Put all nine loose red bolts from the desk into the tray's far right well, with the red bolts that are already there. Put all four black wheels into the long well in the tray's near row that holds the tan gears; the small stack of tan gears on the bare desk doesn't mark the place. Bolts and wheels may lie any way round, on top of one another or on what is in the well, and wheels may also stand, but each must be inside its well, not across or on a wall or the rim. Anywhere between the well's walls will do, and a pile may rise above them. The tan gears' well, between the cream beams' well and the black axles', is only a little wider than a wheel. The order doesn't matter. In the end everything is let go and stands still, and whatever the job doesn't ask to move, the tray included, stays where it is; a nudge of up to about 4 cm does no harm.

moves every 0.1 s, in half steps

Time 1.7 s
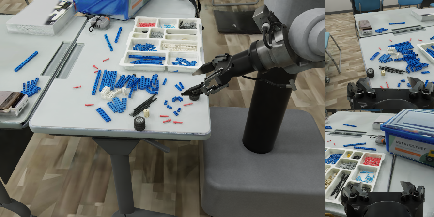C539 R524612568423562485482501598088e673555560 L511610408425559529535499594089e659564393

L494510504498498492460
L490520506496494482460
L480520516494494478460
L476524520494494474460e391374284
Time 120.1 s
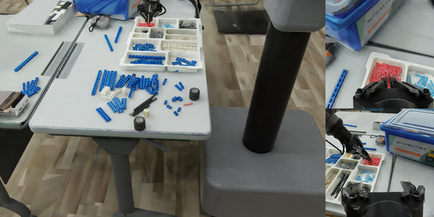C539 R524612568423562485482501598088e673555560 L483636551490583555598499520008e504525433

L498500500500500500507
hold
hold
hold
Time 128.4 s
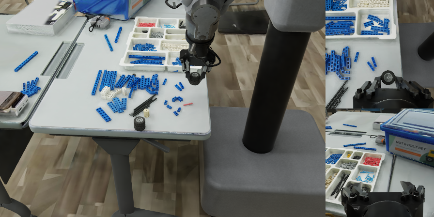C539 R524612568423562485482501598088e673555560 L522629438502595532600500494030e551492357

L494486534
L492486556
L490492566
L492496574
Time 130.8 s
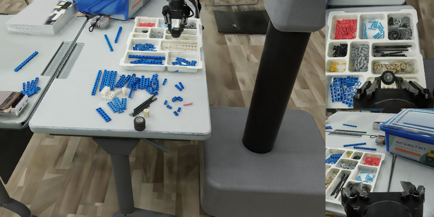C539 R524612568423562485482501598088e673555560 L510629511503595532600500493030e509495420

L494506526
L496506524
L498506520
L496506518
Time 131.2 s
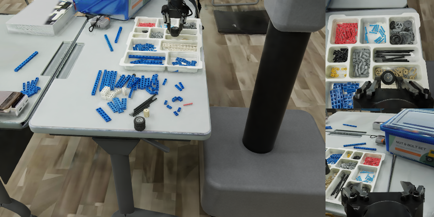C539 R524612568423562485482501598088e673555560 L509630516502595532600500493030e508497423

L496506516
L498504516
L498504516
L498504514
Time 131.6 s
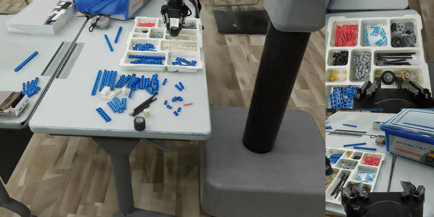C539 R524612568423562485482501598088e673555560 L509631518502595532600500493030e507498425

L498502510
L500502506
L500500504
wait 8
L500506500
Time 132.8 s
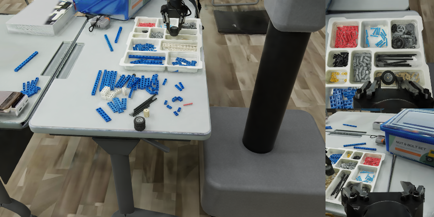C539 R524612568423562485482501598088e673555560 L509631519502595532600500493030e507499426

L498510500
L498510500
L498512498
L500514498
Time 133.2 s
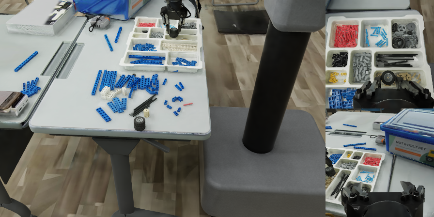C539 R524612568423562485482501598088e673555560 L509633519502595532600500494030e507500426

L500510498
L498510498e496516492
L498512498e496518490
L500508500
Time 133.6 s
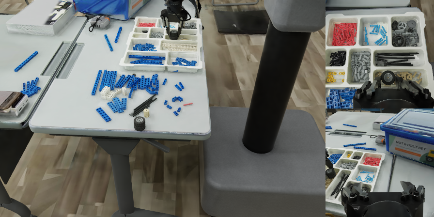C539 R524612568423562485482501598088e673555560 L509636519503595532600499493030e506503426

L498506500
L498510500
L498510498
L500508498
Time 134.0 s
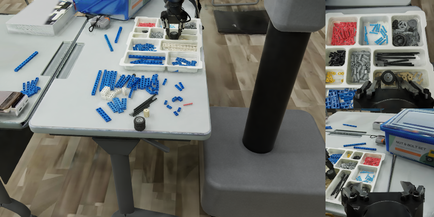C539 R524612568423562485482501598088e673555560 L509637519502595532600500494030e506504426

L498506498
L500504498
hold
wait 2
L500502498500502500514
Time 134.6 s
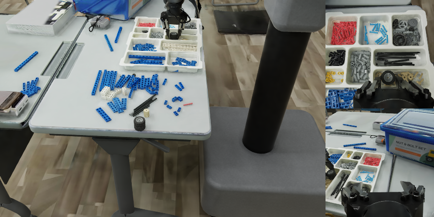C539 R524612568423562485482501598088e673555560 L509638519503595532600500493030e506504426

L500502500500502500509
L500500500500500500507
hold
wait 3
L500490498
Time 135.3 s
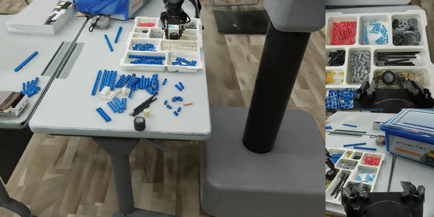C539 R524612568423562485482501598088e673555560 L509638519503595532600500493038e506504426

L500478496
L498460492
L498450490
L500460468500510502500
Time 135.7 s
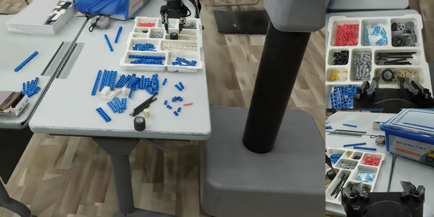C539 R524612568423562485482501598088e673555560 L508631517503595532600499493038e507500423

L502472446498520502500
L502488428496524502500
L502492426496524504500
L504498424496522502477
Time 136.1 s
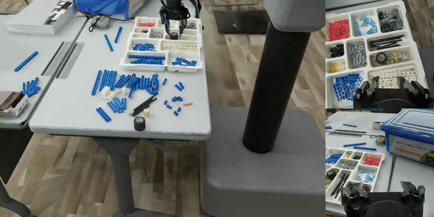C539 R524612568423562485482501598088e673555560 L509628505506595530597501476038e510492416

L504498426496524502477
L502500424496524502484
L504498426496524502495e516490452
L502500426496522502500e516494450
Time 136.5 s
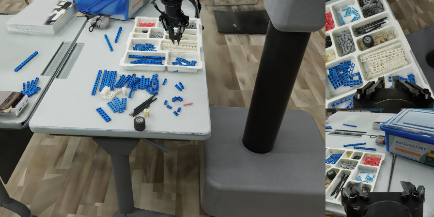C539 R524612568423562485482501598088e673555560 L510627488510596526590502457015e514487408

L504500430496522502500
L504502426496524502500
L504502426496524502500
L504504424496522504500
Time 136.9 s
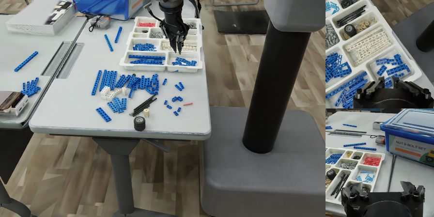C539 R524612568423562485482501598088e673555560 L511628475513597522582502443015e517485402

L504502426496524504500e520490462
L506504426496524502500e520494462
L504504430496522502500
L504504426496522502500
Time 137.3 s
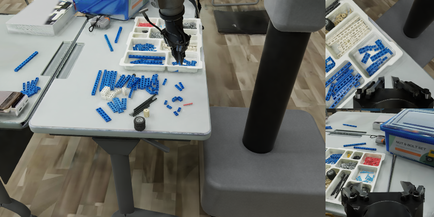C539 R524612568423562485482501598088e673555560 L512629459514598517569503427015e521482395

L504506426496524502500
L504508426496522502500
L506508428496522502500
L504508426496524502500
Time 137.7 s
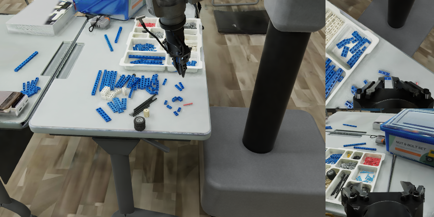C539 R524612568423562485482501598088e673555560 L513630446515598512556502417015e524481391

L504508430496522502500e520504464
L502506456498512502500e514506472
L504506466498510500500
L502508462498514502500
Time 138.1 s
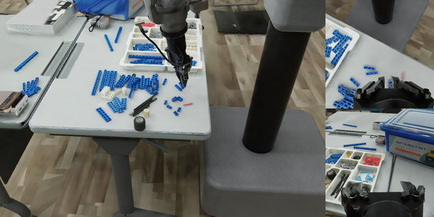C539 R524612568423562485482501598088e673555560 L513632435515598508544501410015e527481386

L500508460498512502500
L500506470498508500500
L498508478498506500500
L496510482500506502500
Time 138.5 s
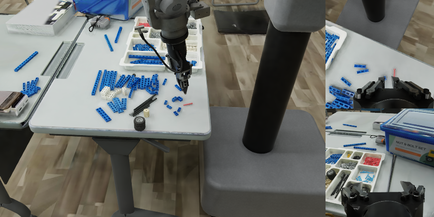C539 R524612568423562485482501598088e673555560 L513634429515599506538500407015e528481384

L500510484500506502500e502510488
L502510486
L502508488498504500500
L500508488498506500500
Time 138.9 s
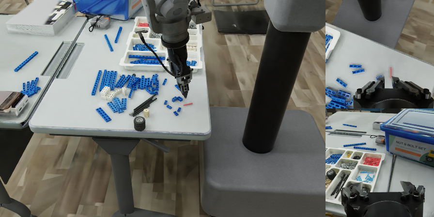C539 R524612568423562485482501598088e673555560 L514635427515599506535500406015e528483383

L500508488
L500508488500504500500
L498504492
L498502494
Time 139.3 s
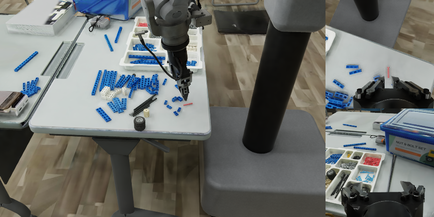C539 R524612568423562485482501598088e673555560 L514636425515599505532500405015e528483383

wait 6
L502504500
L506508500
L508510500
L510510502
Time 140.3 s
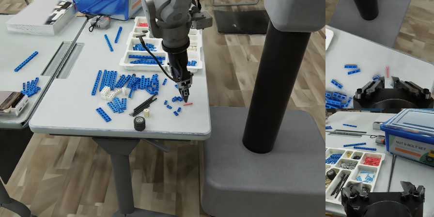C539 R524612568423562485482501598088e673555560 L514638425515599505532500405015e527484383

L510506502
L508506502
L508510502
L508510502
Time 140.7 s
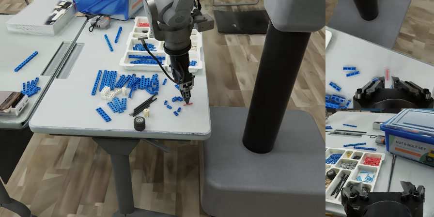C539 R524612568423562485482501598088e673555560 L515639425515599505532500405015e527485383

L508510502
L504510502
L504510502
L500508502
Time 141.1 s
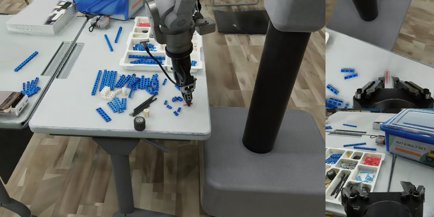C539 R524612568423562485482501598088e673555560 L516641425515599505532500405015e526487383

L498506502
L498506502
L500500500
hold
L500498500
hold
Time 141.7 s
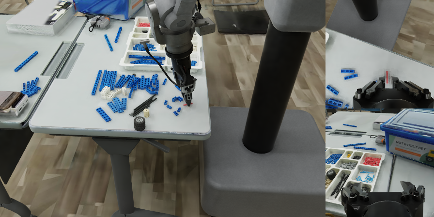C539 R524612568423562485482501598088e673555560 L516642425515599505532500405013e526487383

L500500500500500500487
L502502500500500500487
L502502500500500500494
L502502500
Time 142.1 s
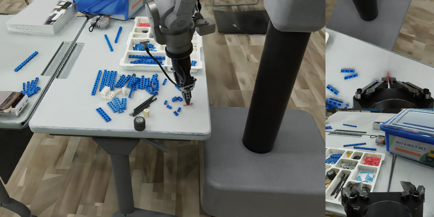C539 R524612568423562485482501598088e673555560 L516642425515599505532500405003e526486383

L500490500
L500480500
L500460504
L500446506
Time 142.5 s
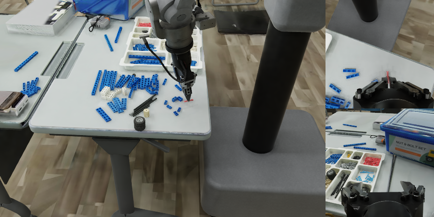C539 R524612568423562485482501598088e673555560 L516637425515599505532500405003e528483382

L496450514
L494460520
L496476516
L496490508
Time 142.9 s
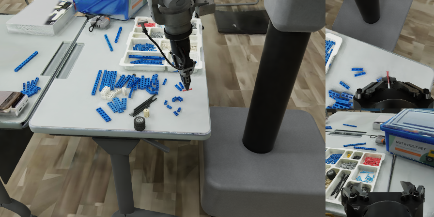C539 R524612568423562485482501598088e673555560 L515630428515599505532500405003e531479383

hold
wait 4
L496496520502494498498
L490496540504488498498
L478496554504484498498
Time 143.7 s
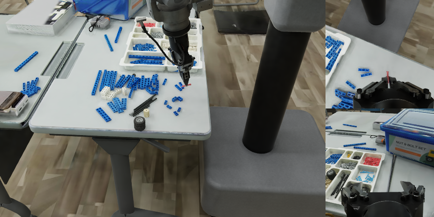C539 R524612568423562485482501598088e673555560 L515629433517598508538501408003e529479384

L478496562506480498498
L474496566506478498498
L476498566506478496498
L474498566506480498498
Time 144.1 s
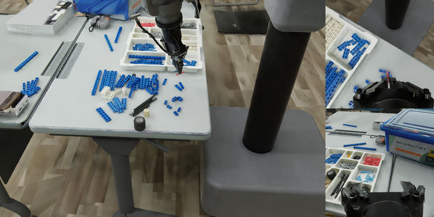C539 R524612568423562485482501598088e673555560 L511628446517597514551503414003e525481388

L474498566506480498498e480524510
L476498568506478496498e480526508
L476498570506478496498
L476498568506480498498
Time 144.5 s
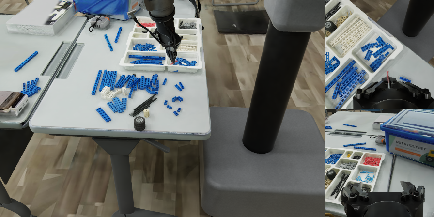C539 R524612568423562485482501598088e673555560 L506627461517596522566506425003e521486392

L476498566506478498498
L476498566506478498498
L474500568506480498498
L474500570506478496498
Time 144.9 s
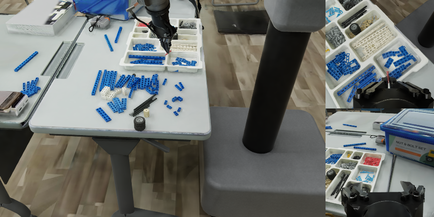C539 R524612568423562485482501598088e673555560 L502627476515595529577507437003e517489396

L476500568506478496498e482532512
L476500568508478498498e482534512
L476500570508478496498
L476500568506478496498
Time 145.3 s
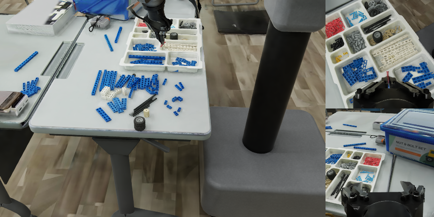C539 R524612568423562485482501598088e673555560 L498626490513593535587507450003e513495400

L474500568506478498498
L478502568506478498498
L478502568506478496498
L478502568506480496498
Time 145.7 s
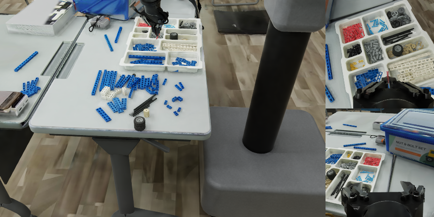C539 R524612568423562485482501598088e673555560 L494626504509591541594507465003e510500406

L474502568506478498498e484546516
L476504570508478498498e486552516
L480504572508478496498
L478506568506478496498
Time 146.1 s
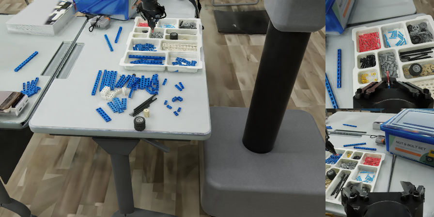C539 R524612568423562485482501598088e673555560 L489627519504589546598506481003e507508410

L476506568506478496498
L476508566506478496498
L476508568506478496498
L478512568506478496498
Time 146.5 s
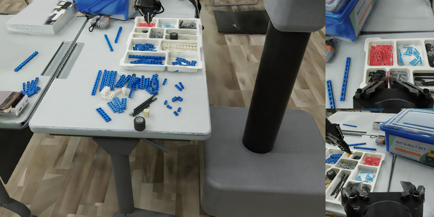C539 R524612568423562485482501598088e673555560 L485628531499587550600504496003e505515417

L478514564506478496498
L486510538504488498498
L488512530504490498498
L484514532504486498498
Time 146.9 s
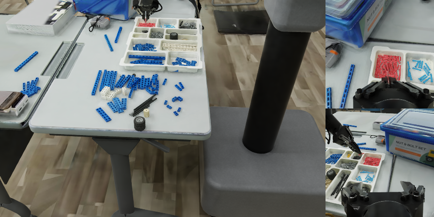C539 R524612568423562485482501598088e673555560 L481630542494585553600502508003e504521423

L490516534504488498498
L492512526502490498498e500508526
L492514516502492498498e500504522
L490516510500494500498
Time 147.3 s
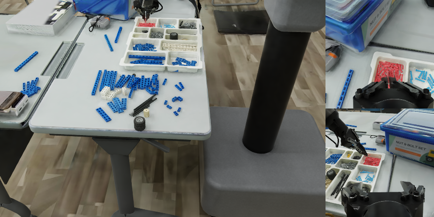C539 R524612568423562485482501598088e673555560 L480632548492583555599500514003e504524428

L490518504500494500498
L496518504500494500498
L498514506
L498512508500496498498
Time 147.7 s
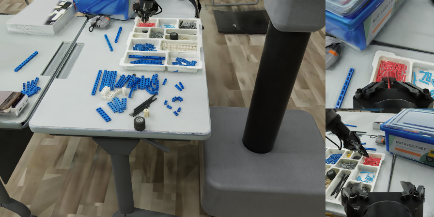C539 R524612568423562485482501598088e673555560 L479635549491583554598500518003e504527429

L496512508502496498498
L494512504502496500498
L496508500e500494508
L500506498e500492508
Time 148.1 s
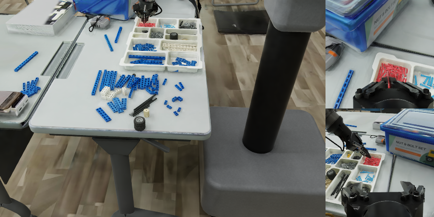C539 R524612568423562485482501598088e673555560 L479635551490582556598499520003e504527430

L498506494
L498506494
L498506494
L498506494
L498506494
L500506494
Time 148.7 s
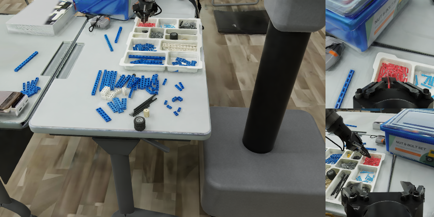C539 R524612568423562485482501598088e673555560 L479636550490582556598499520003e504527431

L502504496
L500498502
L500496504
L500496504
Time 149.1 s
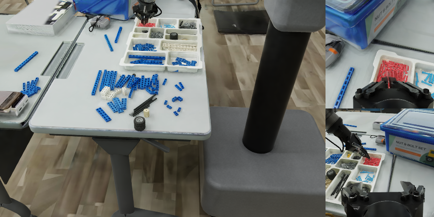C539 R524612568423562485482501598088e673555560 L479637549490583555598499520003e504527431

L500496504
L500496504
L500496504
L500496504
L500496502
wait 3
L500500500500500500514
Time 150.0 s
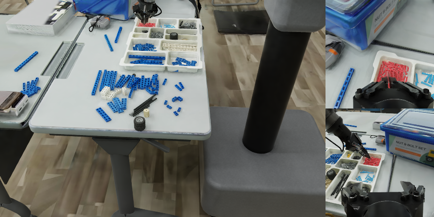C539 R524612568423562485482501598088e673555560 L479636550490583555598499520003e504527431

L502500500500500500510
L502500500500500500507
L500500500
hold
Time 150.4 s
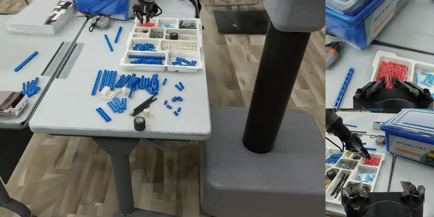C539 R524612568423562485482501598088e673555560 L479636550490583555598499520012e504527430

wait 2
L500486486
L500474472498502500500
L500470452496502500500
L502472440496504500500
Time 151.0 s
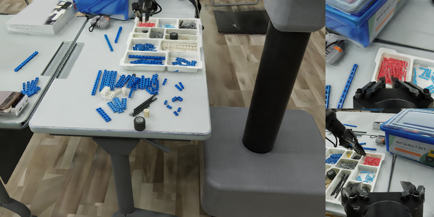C539 R524612568423562485482501598088e673555560 L479632543490584554598499519012e504522424

L504480428496504500533
L504486426494504500533
L506490426494504500523
L504488428496504500507
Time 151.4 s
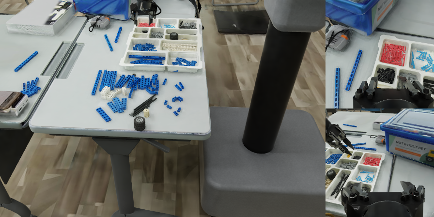C539 R524612568423562485482501598088e673555560 L479629528492585552599500516044e506516413

L504490426496504500500
L504492426
L506492426496504498500
L506494426496504498500e516458462
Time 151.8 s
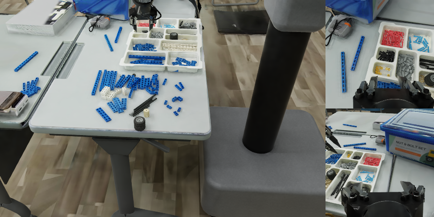C539 R524612568423562485482501598088e673555560 L480627513494586550599499513045e509511403

L502492428496504500500e518456466
L504494422494504500500
L502496424494504500500
L504496426
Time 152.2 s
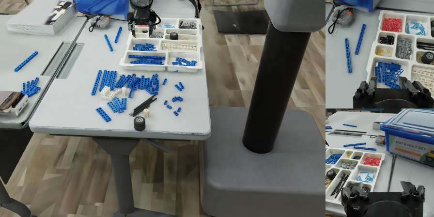C539 R524612568423562485482501598088e673555560 L480625499495588548599500510045e513504395

L504496426496502500500
L504496424496504500500
L504496428496504500500
L502496426
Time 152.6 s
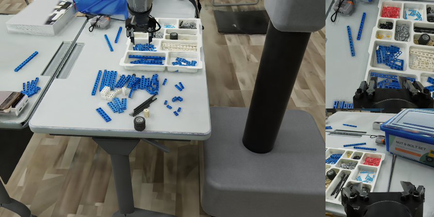C539 R524612568423562485482501598088e673555560 L481625485496589546600500508045e518501387

L504496426496502500500
L502498424496504500500
L504498428496504500500
L502498426496502500500
